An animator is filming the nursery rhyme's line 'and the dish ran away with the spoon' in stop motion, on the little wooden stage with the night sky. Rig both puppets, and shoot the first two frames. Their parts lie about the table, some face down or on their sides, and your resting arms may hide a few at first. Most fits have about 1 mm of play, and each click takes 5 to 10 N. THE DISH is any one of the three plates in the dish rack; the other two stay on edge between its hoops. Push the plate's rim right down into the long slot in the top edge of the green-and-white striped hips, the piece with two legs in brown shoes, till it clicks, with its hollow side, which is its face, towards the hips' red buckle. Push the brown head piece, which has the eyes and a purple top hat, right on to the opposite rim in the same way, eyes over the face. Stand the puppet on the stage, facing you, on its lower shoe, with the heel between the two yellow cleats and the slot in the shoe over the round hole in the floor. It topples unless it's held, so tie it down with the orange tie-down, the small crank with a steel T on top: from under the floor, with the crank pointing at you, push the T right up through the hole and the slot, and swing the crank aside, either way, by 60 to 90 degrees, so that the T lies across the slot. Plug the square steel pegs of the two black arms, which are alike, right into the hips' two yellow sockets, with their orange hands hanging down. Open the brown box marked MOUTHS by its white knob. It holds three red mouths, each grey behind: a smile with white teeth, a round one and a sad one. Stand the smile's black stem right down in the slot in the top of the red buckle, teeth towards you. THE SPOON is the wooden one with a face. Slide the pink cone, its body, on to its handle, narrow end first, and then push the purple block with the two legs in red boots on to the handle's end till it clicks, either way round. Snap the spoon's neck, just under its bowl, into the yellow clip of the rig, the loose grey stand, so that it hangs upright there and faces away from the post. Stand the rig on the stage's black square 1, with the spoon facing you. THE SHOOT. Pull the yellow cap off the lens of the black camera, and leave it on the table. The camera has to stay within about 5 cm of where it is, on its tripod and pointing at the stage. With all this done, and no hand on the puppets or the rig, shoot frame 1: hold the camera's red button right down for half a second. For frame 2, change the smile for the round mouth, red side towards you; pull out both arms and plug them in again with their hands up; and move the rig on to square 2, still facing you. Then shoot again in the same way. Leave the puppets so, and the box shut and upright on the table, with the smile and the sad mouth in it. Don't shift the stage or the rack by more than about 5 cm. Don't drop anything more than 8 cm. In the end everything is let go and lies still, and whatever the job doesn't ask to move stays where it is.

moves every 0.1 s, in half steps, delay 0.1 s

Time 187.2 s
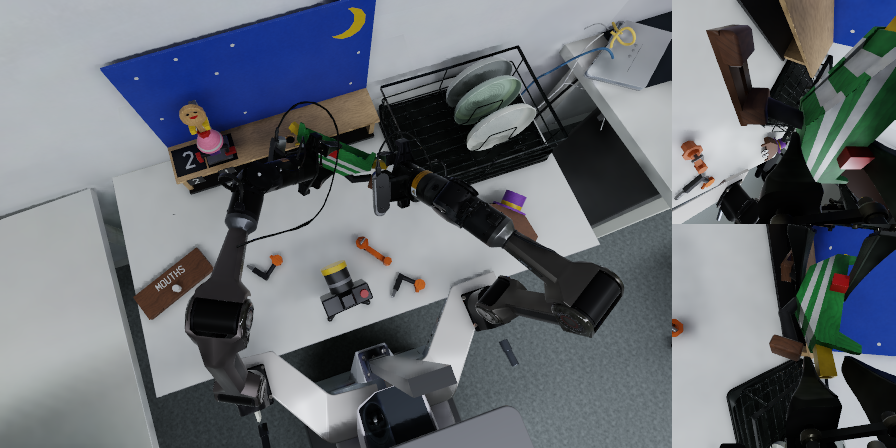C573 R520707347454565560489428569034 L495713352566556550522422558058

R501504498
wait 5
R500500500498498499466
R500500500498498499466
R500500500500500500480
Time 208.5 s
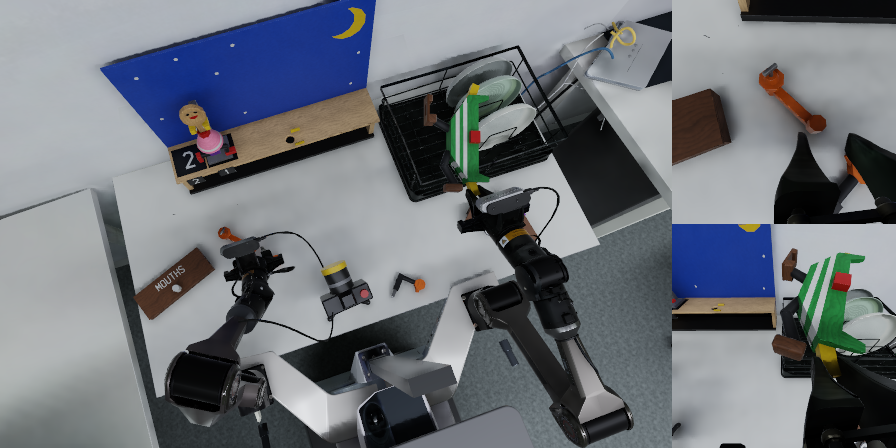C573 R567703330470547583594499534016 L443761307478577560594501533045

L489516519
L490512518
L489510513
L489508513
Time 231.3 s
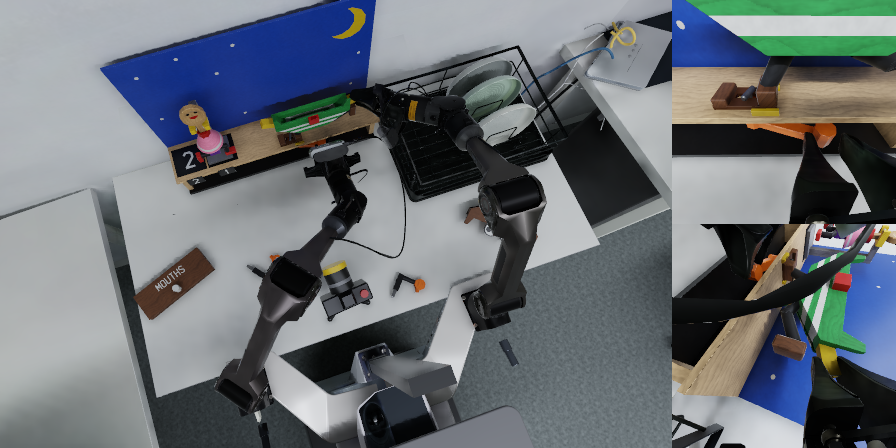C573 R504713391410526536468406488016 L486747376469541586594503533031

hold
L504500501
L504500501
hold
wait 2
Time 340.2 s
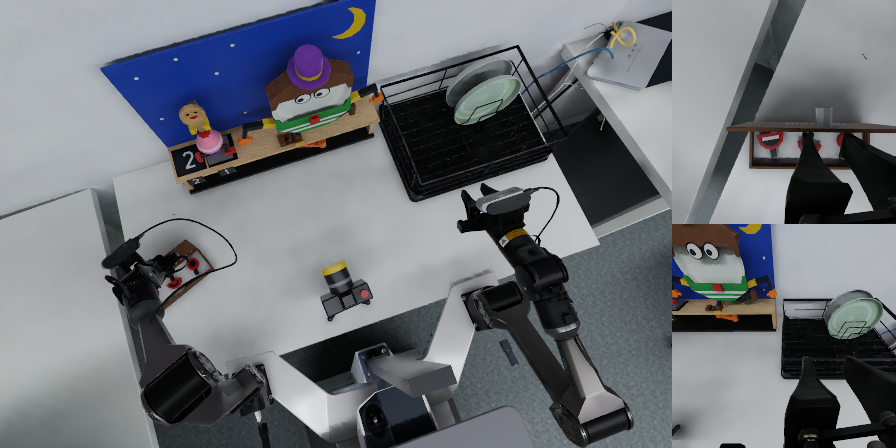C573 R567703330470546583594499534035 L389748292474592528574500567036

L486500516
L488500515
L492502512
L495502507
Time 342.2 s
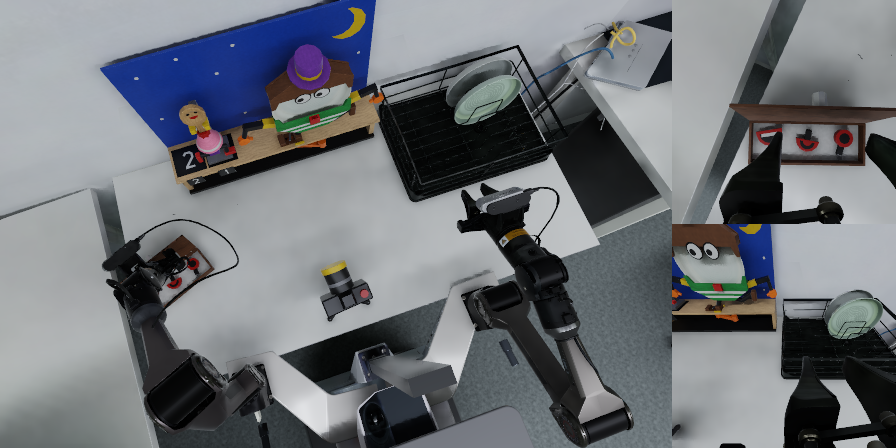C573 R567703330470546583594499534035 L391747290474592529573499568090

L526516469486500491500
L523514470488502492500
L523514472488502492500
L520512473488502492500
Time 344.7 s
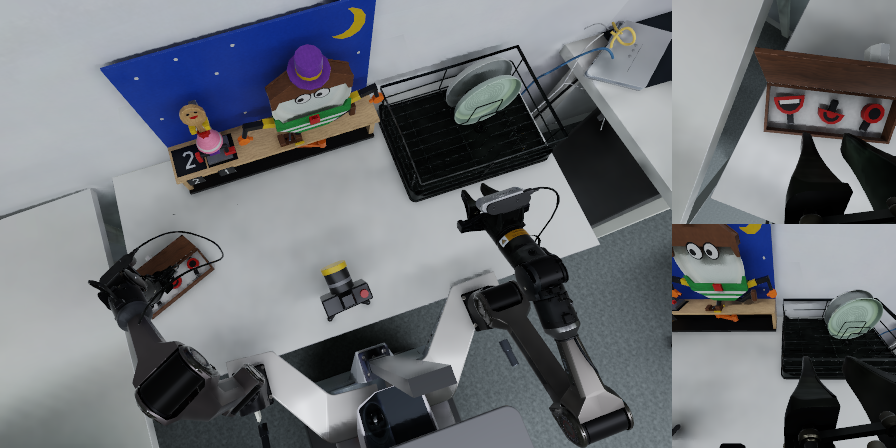C573 R567703330470546583594499534035 L391752279490599509567500574035

L485508488493494491500
L486506491493494491500
L485506488493492491500
L486506487493492491500
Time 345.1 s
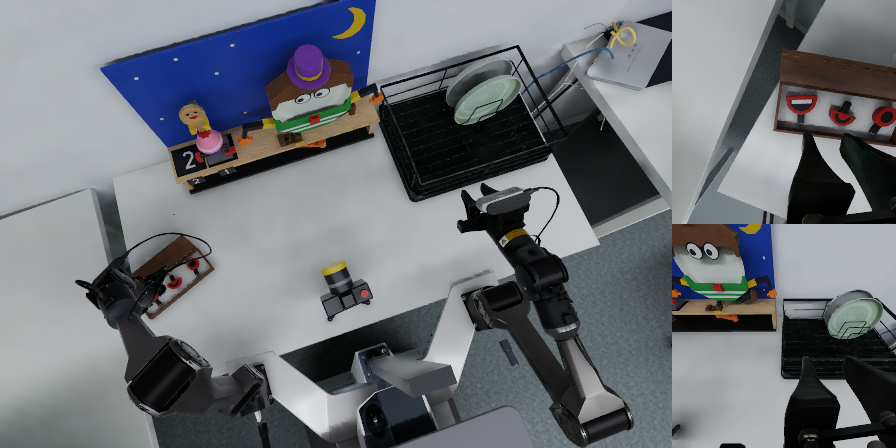C573 R567703330470546583594499534035 L388752277494600505564500577034

L485508488493492491500
L485508488493494491500
L486506491494494492500
L492504493498496495500
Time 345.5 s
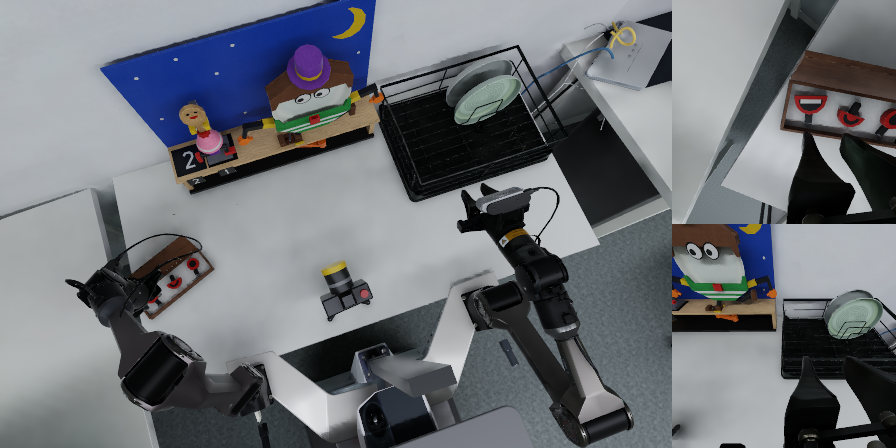C573 R567703330470546583594499534035 L386753275498600502562500579034

L495504496
L498504499
hold
L498504499
hold
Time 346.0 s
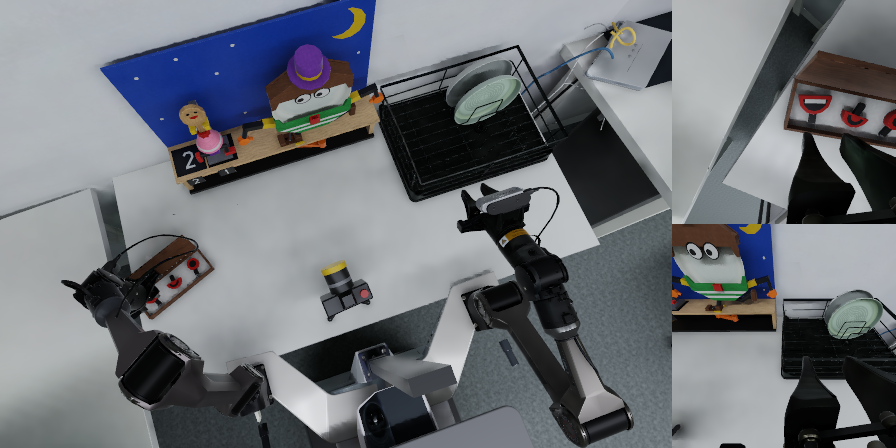C573 R567703330470546583594499534035 L385753274499600501561500580034

hold
hold
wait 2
L499520502
L500536500
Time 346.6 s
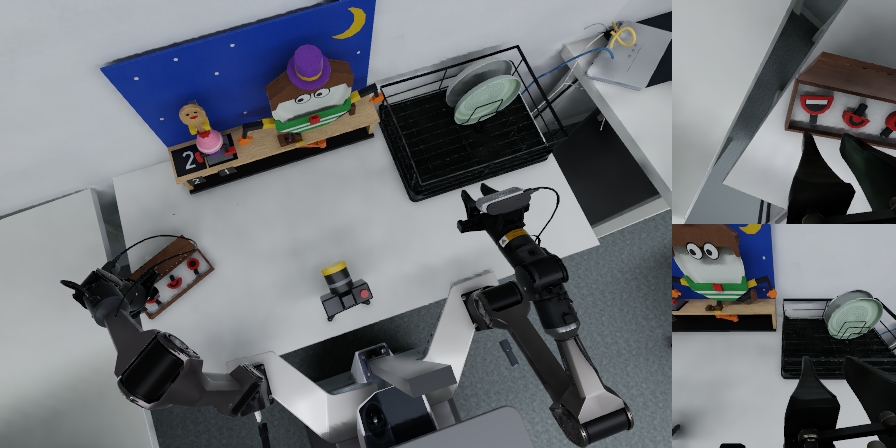C573 R567703330470546583594499534035 L385754274500600500561500580034

L499540502
L499540502
L497534501
L499530502
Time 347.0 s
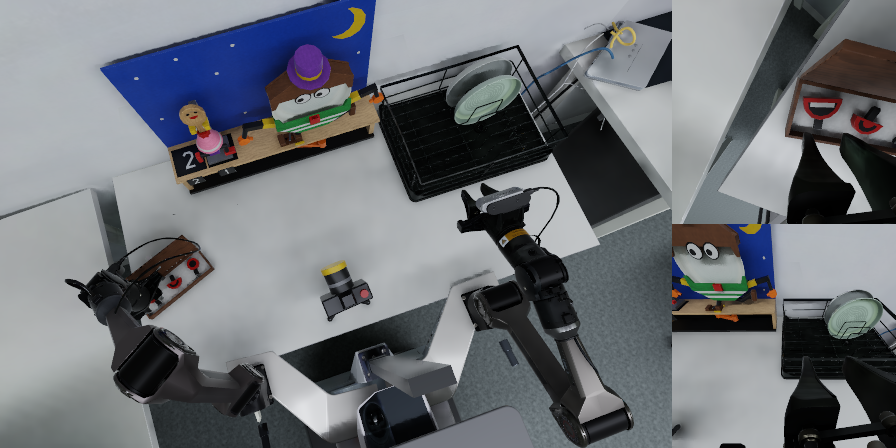C573 R567703330470546583594499534035 L385760274501600499561500580034

L499528502
L499522502
L499520502
L499520502
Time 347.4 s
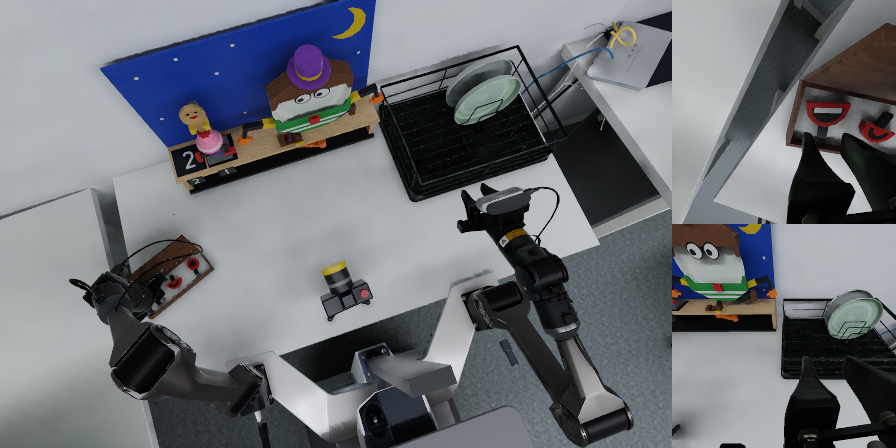C573 R567703330470546583594499534035 L385763274501600499561500579034

L499522502
L501518503
L501512503
L501508503
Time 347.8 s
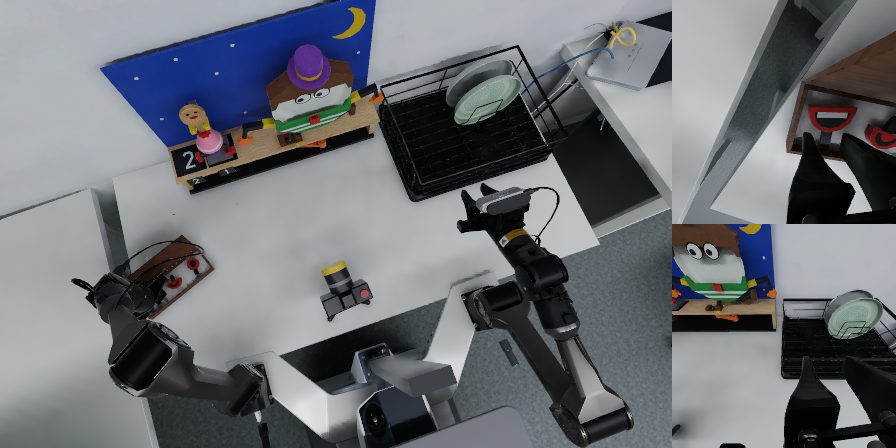C573 R567703330470546583594499534035 L385765274501600499561500579034

L501506503
L502506501
L502504501
hold
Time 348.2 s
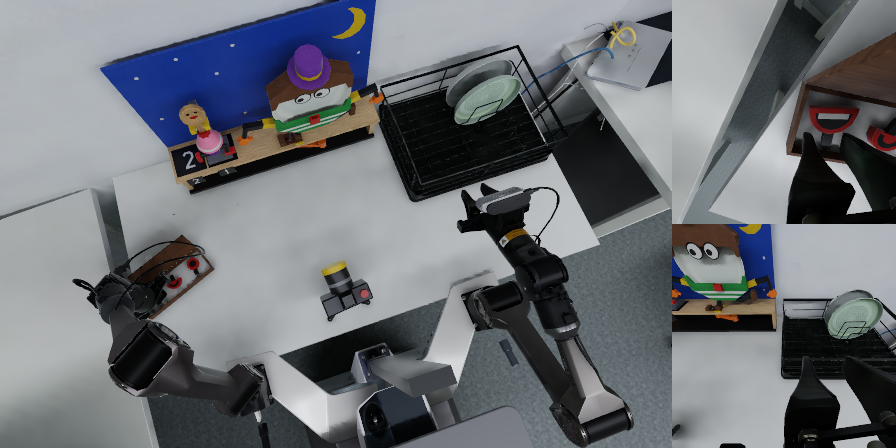C573 R567703330470546583594499534035 L385766274500600500561500579034

hold
hold
L502500501500500500467
L500500500500500500467
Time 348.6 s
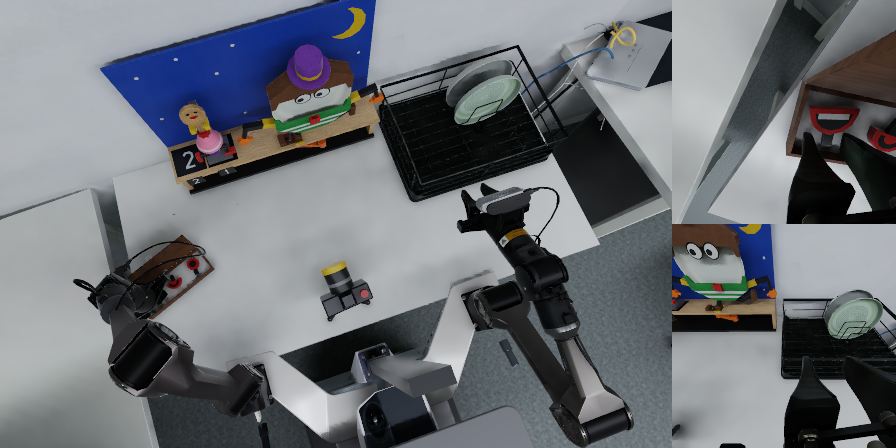C573 R567703330470546583594499534035 L385766274500600500561500580026

L500500500500500500481
L500500500500500500492
L499500502500500500492
L500500500500500500492
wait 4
L504474501500502500492
L510448501500504500492
L542428502500520500492
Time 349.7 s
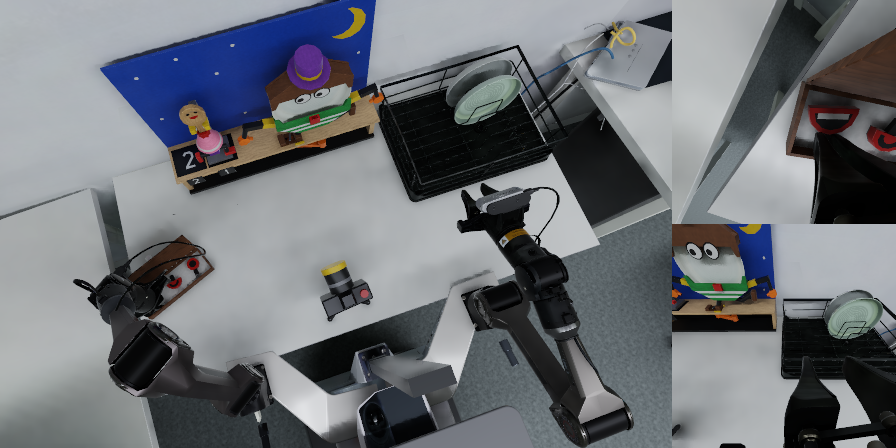C573 R567703330470546583594499534035 L385764274500600500561500580009

L571420504500534500492
L589434501498544499492
L595452495497546497492
L573468492497536497492
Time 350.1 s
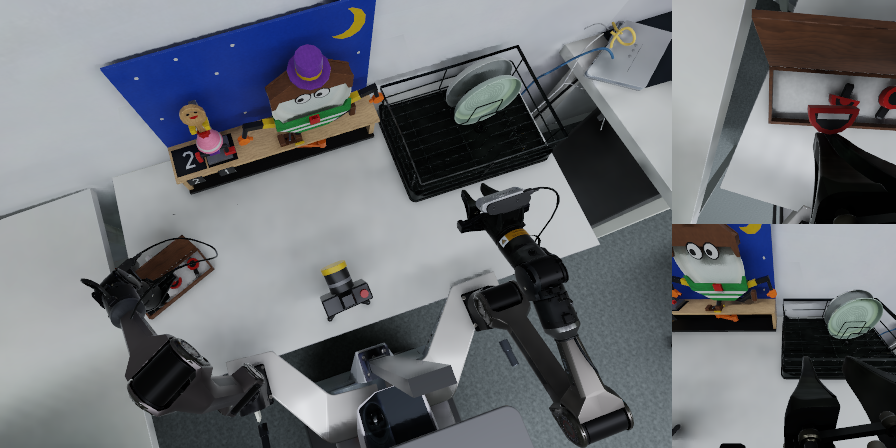C573 R567703330470546583594499534035 L396753275499600502575500566009

L572474489496538499492
L576474488496542499492
L583476487496550499492
L584480485496552499492
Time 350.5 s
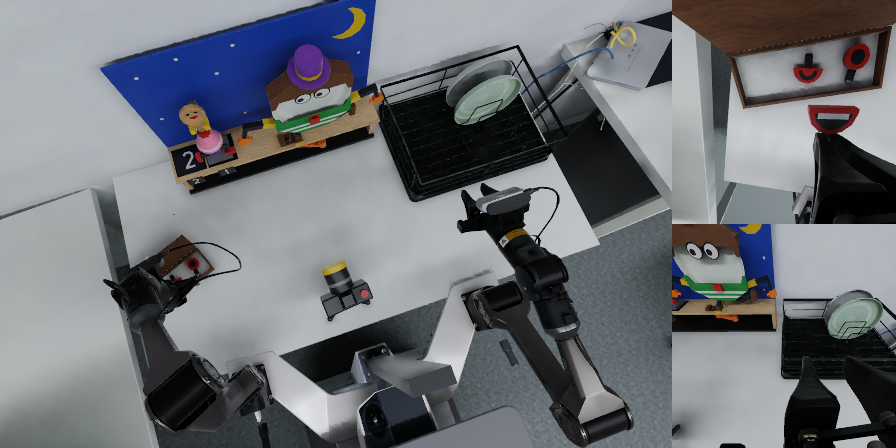C573 R567703330470546583594499534035 L408749274500600501588500547009

L577484485496552499492
L573488485496552501492
L567492485497552501492
L562496486497552501492
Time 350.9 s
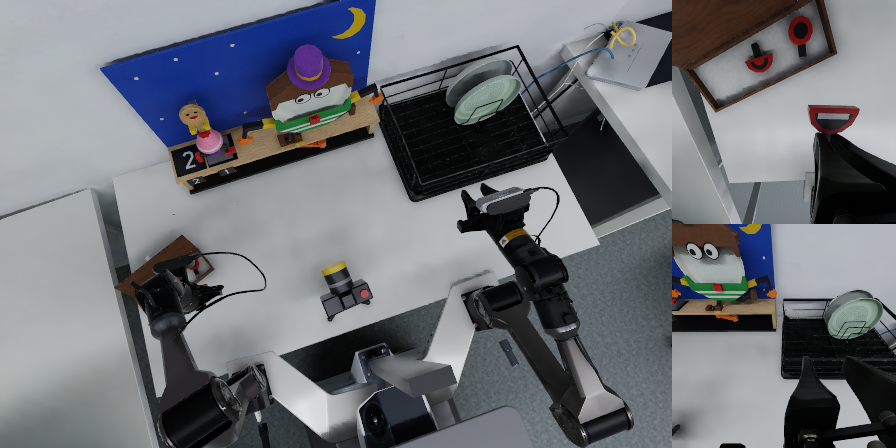C573 R567703330470546583594499534035 L420747273500600502598500521009

L555500488497554501492
L552502491496554501492
L549504494496554501492
L546506497497552501492
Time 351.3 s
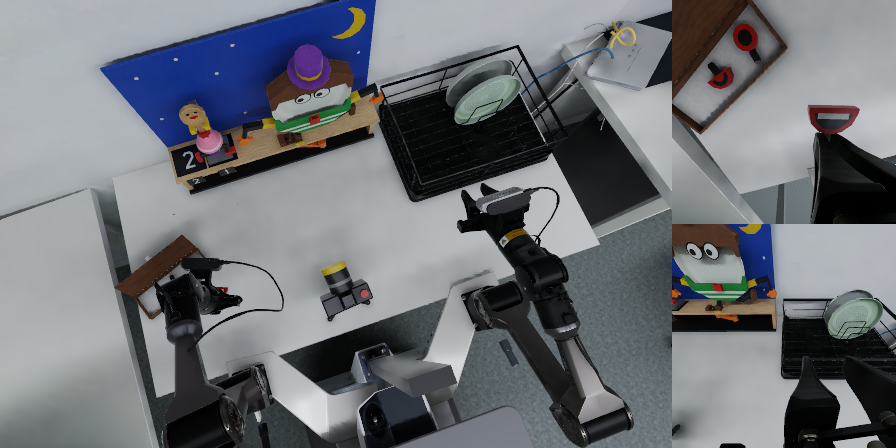C573 R567703330470546583594499534035 L428748273501600501600499495009

L544508503497552501492
L542512506499552502492
L540514512499554502492
L539518516501554503492
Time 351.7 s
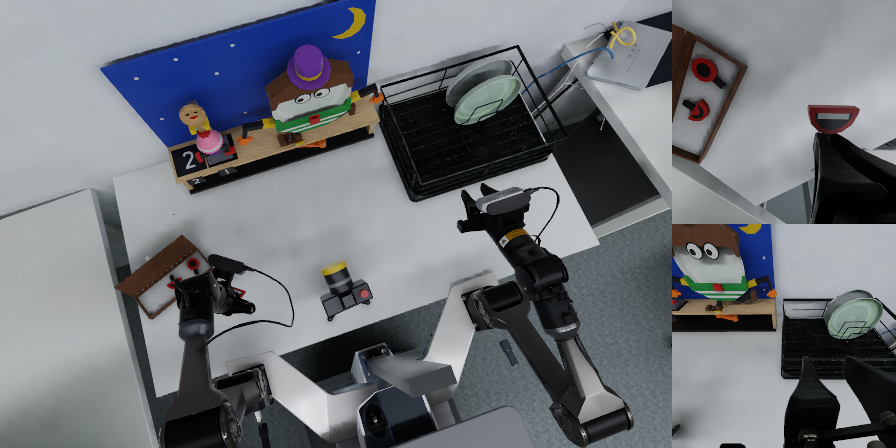C573 R567703330470546583594499534035 L437749273501600500593499464009

L539524522499552502492
L540528525499552504492
L539530527499550504492
L536530525501546503492
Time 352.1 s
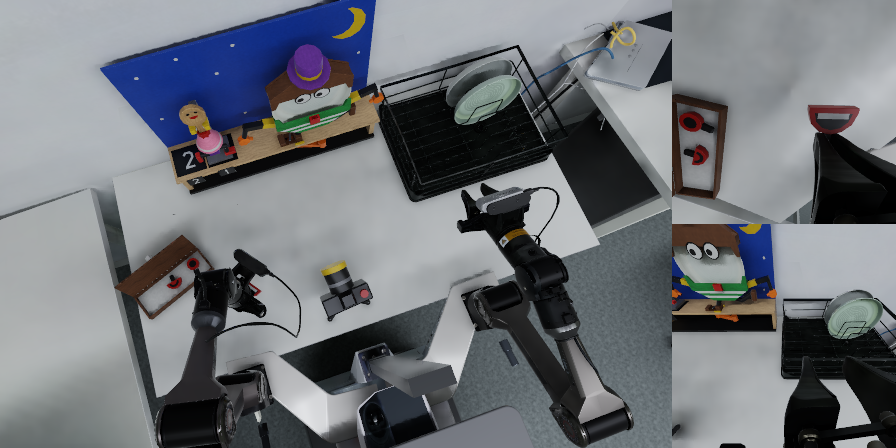C573 R567703330470546583594499534035 L443753277501600500582499442009

L528524523501538503492
L521522518501530503492
L516518514499524502492
L515516512499520502492
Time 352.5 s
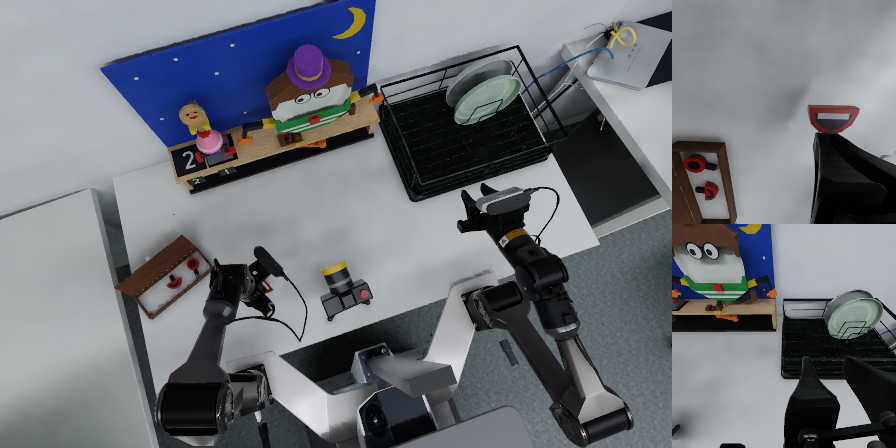C573 R567703330470546583594499534035 L449757280501600500568499427009

L511512510499518502492
L511510512501516503492
L511510512501516503492
L510510514501516503492
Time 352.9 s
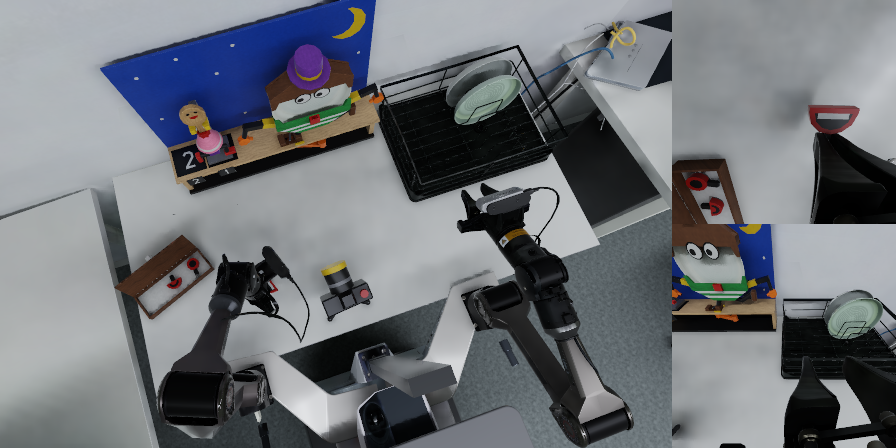C573 R567703330470546583594499534035 L451759281501600499563498422009

L509508512501514503492
L503502510501510503492
L499498508501506503492
L497498508
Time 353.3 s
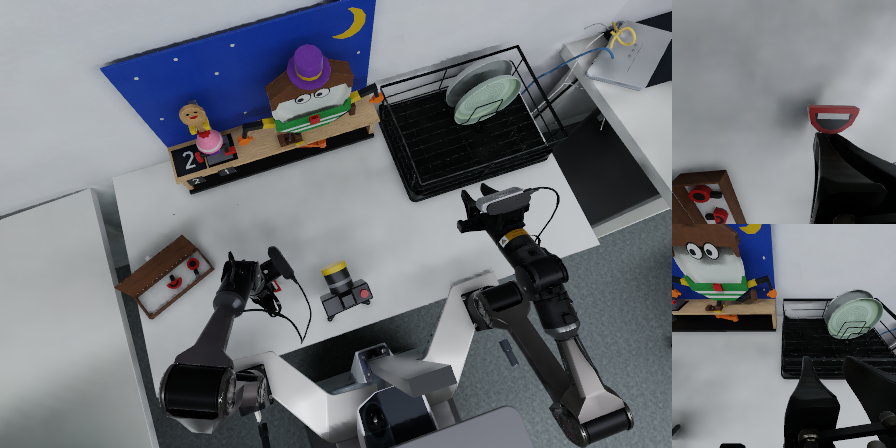C573 R567703330470546583594499534035 L452761282501600499559498419009

L498498506
L498498506
L498498506
hold
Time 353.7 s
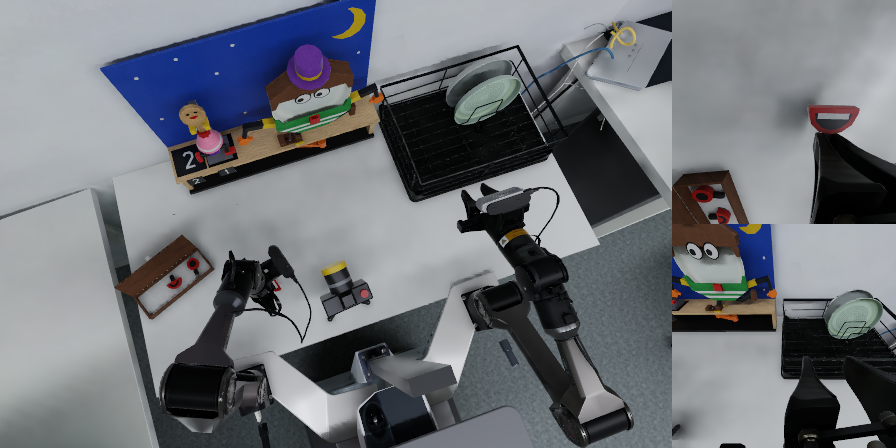C573 R567703330470546583594499534035 L452761283501600500558499418009

hold
hold
hold
L501512498
L498520499
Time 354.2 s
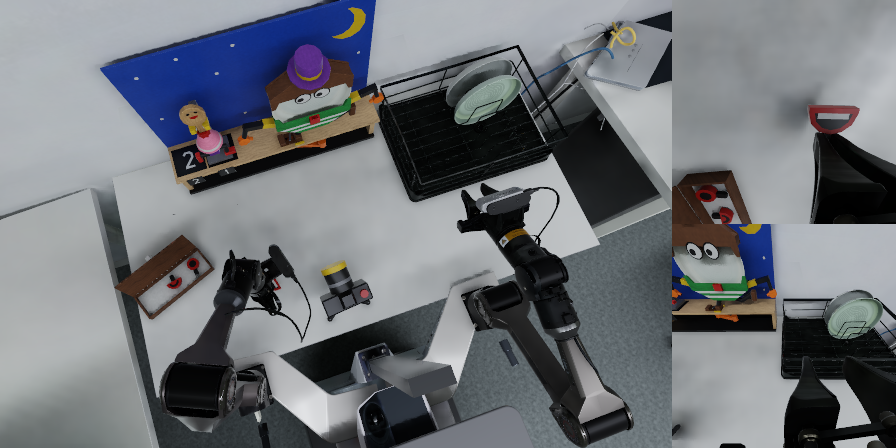C573 R567703330470546583594499534035 L452761283500600499557499418009

L498526499
L499526497502500501492
L498524495
L498522495
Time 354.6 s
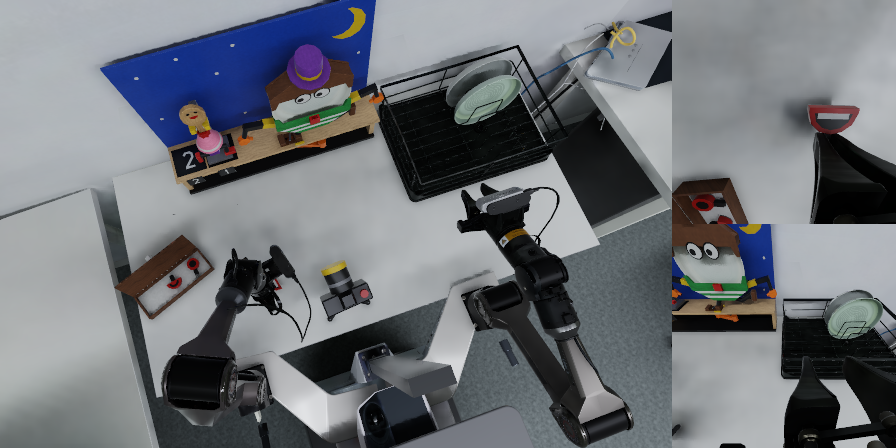C573 R567703330470546583594499534035 L452764283500600500557500418009

L500516494
L499516496
L499518496
L500514494
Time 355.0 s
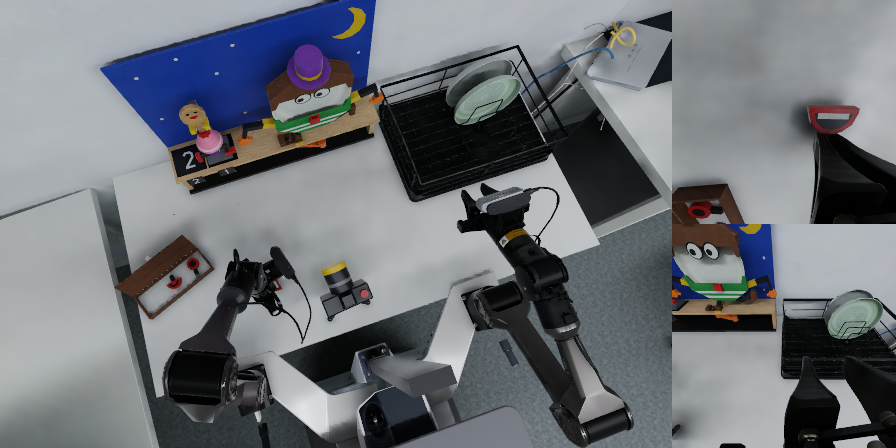C573 R567703330470546583594499534035 L452767284500600501557500418009

L500510494
L500506494
L498504493
L498504493
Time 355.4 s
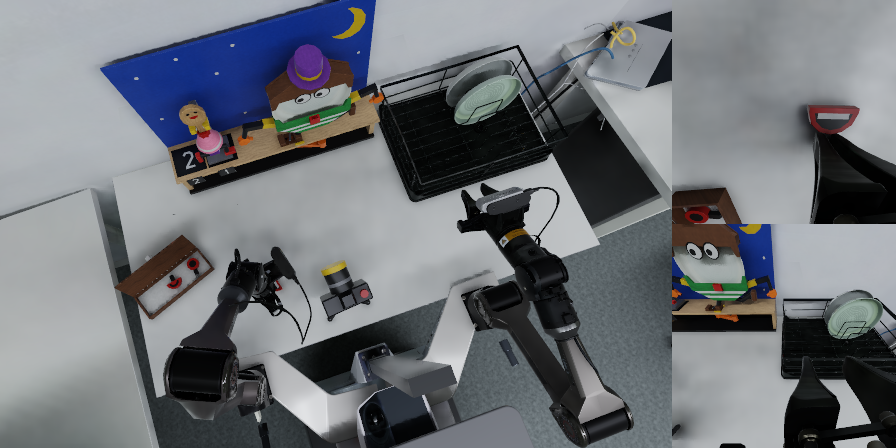C573 R567703330470546583594499534035 L452767284500600501557501418009

L498504493
L499504496
hold
hold
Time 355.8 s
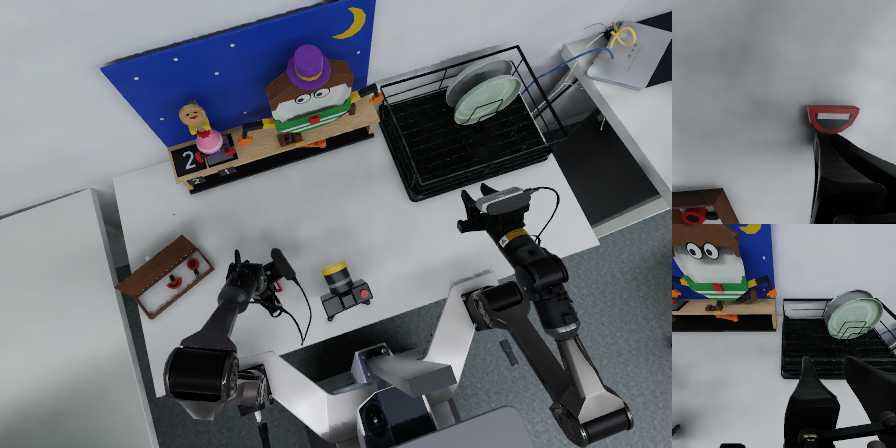C573 R567703330470546583594499534035 L452768283500600500557500418009

hold
hold
R472488501498484493533 L500500500500500500525
R446476502498470489533 L500500500500500500525
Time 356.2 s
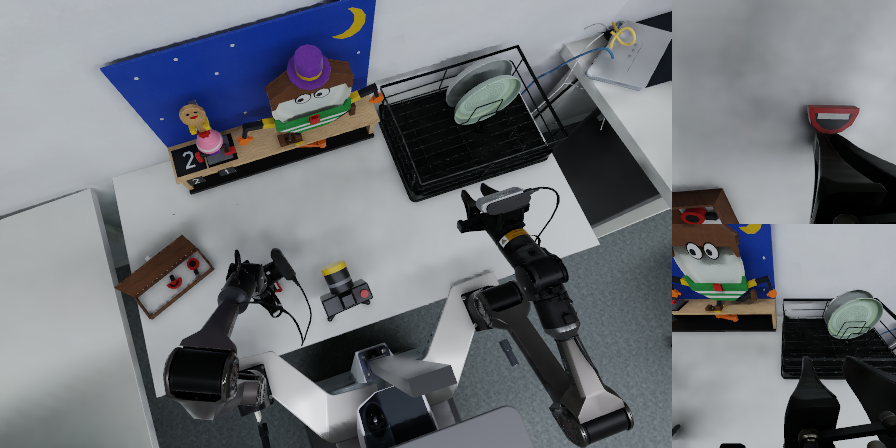C573 R567703330470547583594499535042 L452768283500600500557500418012

R425466501497460484520 L500474500500500500518
R417464501498456482500 L498446499
R412468497496454482500 L496428501507494498500
R412472497496454482500 L491422497510488497500
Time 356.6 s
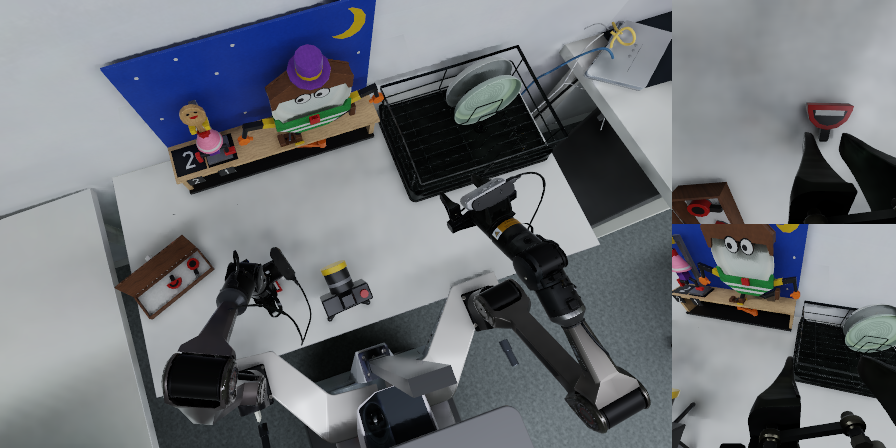C573 R556698331458551575584492553068 L452764283500600502557501418032

R410474492498454482500 L485428495519480494500
R407476488497452484500 L480434495524472492500
R435484492498468489500 L486456497518478491500
R434488490500468489500 L487462493518476491500
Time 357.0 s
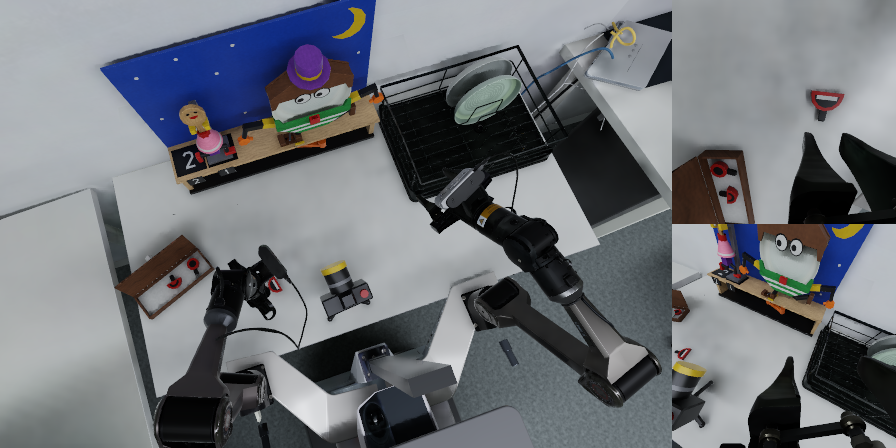C573 R541694329445557561565484574068 L449752283501599514565510425032

R426488487498464489500 L486458491521472488500
R440490490499472491500 L490464492518476491500
R435490486500468489500 L489462494520474490500
R426492482500466489500 L487458493523472489500
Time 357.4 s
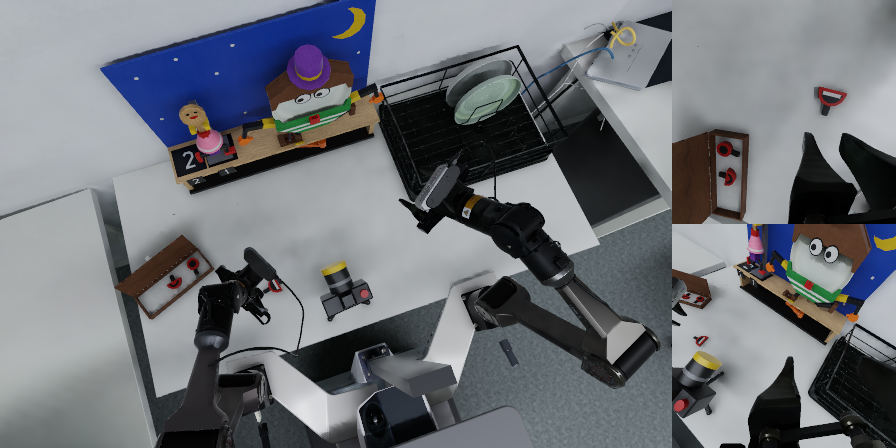C573 R532693328439561551552481583068 L446747282502597524574515435032

R438492485499470491500 L489464494519476490500
R431498480499468491500 L488462498520476490500
R424502475498466489500 L486458497525474490500
R433498479499470491500 L489462496522476491500
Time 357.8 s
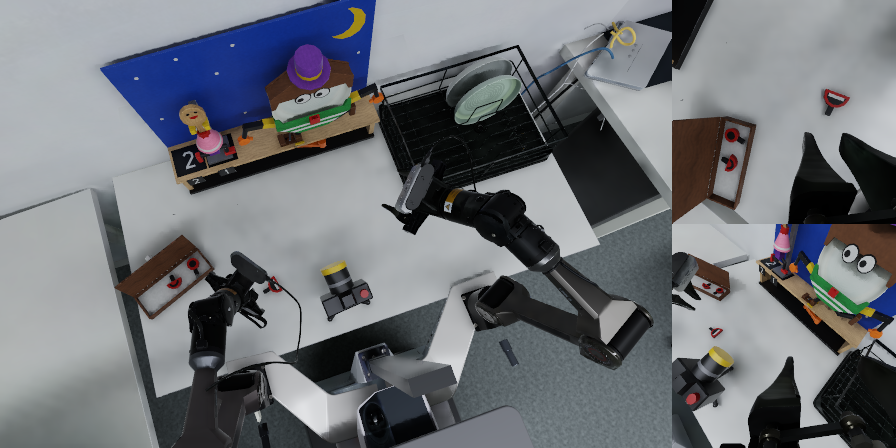C573 R523694326436565541537479590068 L444742282502594534582518446032

R430502476499468491500 L488460498522476491500
R425506472499466491500 L487456500525474490500
R433506474499470491500 L489460500522476491500
R430510469499468491500 L487460500525476490500
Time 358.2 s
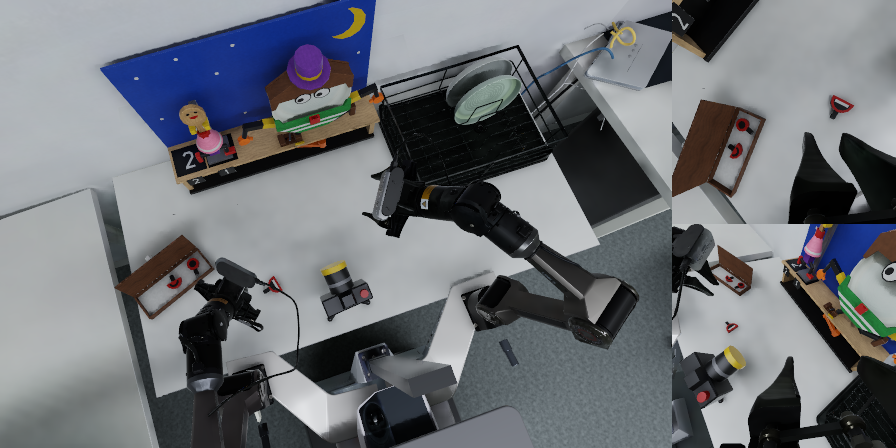C573 R511695322434569530519478596068 L441736281500589545589521459032

R425514465500468489500 L485456499525474490500
R429514467499470491500 L487458502524476492500
R428520464497470490500 L489456502526478492500
R427526462497468490500 L487456502527476490500
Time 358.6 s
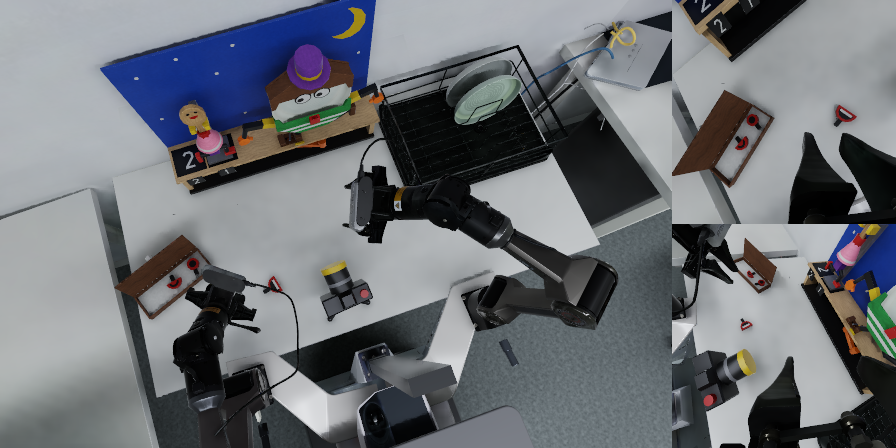C573 R499698317434573517500477597068 L438730280496583556594521475032

R429526460497468490500 L485456501527476490500
R428534458498468489500 L487456502526476492500
R430538457498470489500 L487454502526478492500
R429542454498470489500 L485454501526476492500
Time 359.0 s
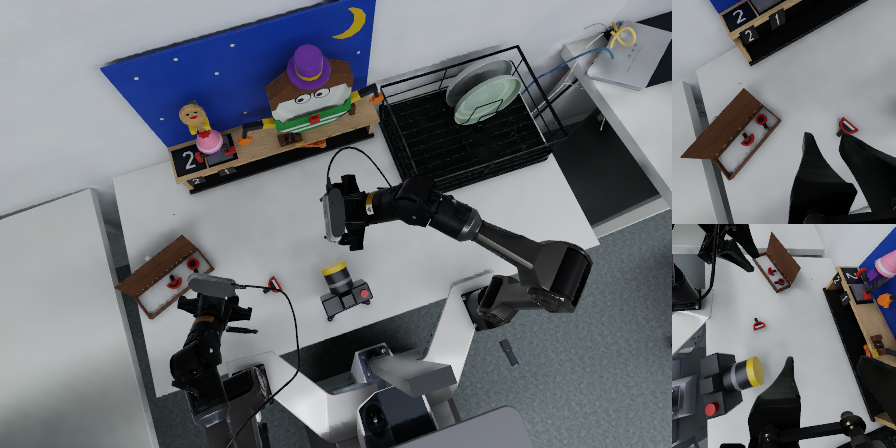C573 R488704311437578506482479596068 L436725280491576565597520490032

R452528466496480492500 L489464502521482495500
R454532467496480492500 L490464503521484495500
R451538464497480490500 L489462502524480493500
R441548458498476489500 L485456501526478492500
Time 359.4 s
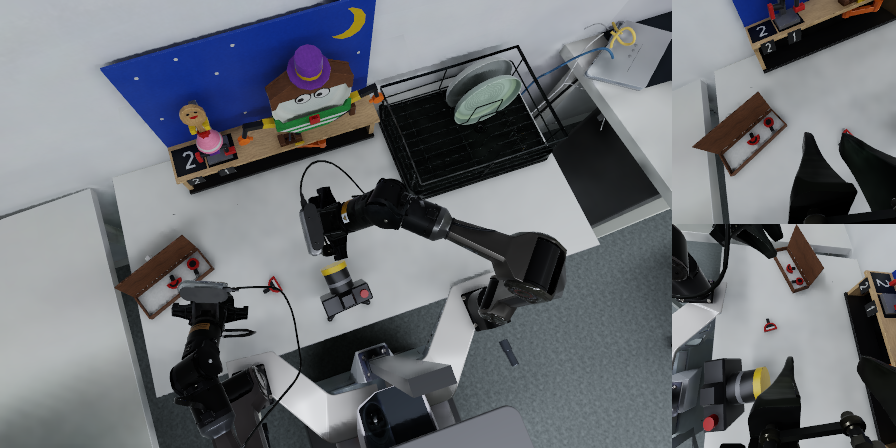C573 R480710307441581498470481593068 L433720280486569571598518502032

R457536466496482492500 L490464503521484495500
R463540468496482492500 L489462502521484495500
R461548467497482490500 L489460502523482495500
R452558462496480488500 L485454501525476494500
